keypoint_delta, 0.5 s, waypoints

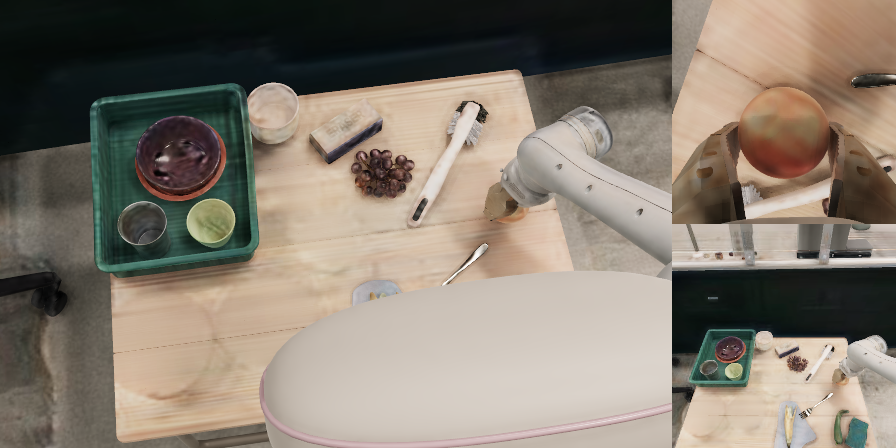R 300 1312 597, -11 99 13, -77 0 -64, 79. Camera 1362, 0 92 39, 100 0 0

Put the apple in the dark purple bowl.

R446455509468499474529499526
